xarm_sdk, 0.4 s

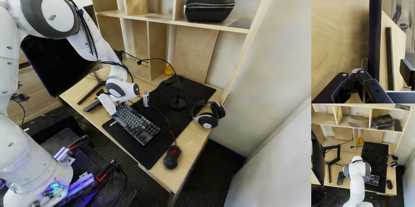R 412 265 49, -29 84 -46, -4 47 88, 50. Camera 100 -455 617, 60 44 -66, 58 -81 -2
arm.set_servo_cartesian([411.7, 265.2, 48.6, 117.7, -6.0, -163.8])
arm.set_gripper_position(484)

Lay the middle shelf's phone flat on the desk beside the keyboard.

arm.set_servo_cartesian([416.6, 262.2, 37.8, 118.0, -7.5, -164.5])
arm.set_gripper_position(480)
